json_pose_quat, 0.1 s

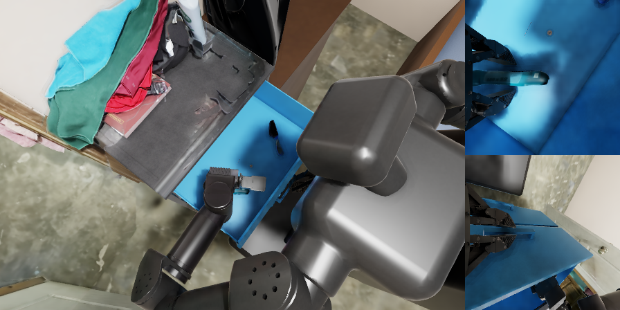R 49 -54 -136, 42 70 -58, 81 -1 58, 15. L 242 98 -186, 0 0 -100, -53 85 0, 56. Camera 135 201 835, 16 -21 -96, -79 -61 0
{"right": {"position": [0.049, -0.054, -0.136], "rotation": [0.056, -0.543, -0.703, -0.456], "gripper": 0.015}, "left": {"position": [0.242, 0.098, -0.186], "rotation": [0.000, 0.276, -0.961, 0.001], "gripper": 0.056}}

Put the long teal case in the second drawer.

{"right": {"position": [0.046, -0.055, -0.139], "rotation": [0.057, -0.545, -0.705, -0.451], "gripper": 0.004}, "left": {"position": [0.241, 0.097, -0.187], "rotation": [0.000, 0.274, -0.962, 0.002]}}
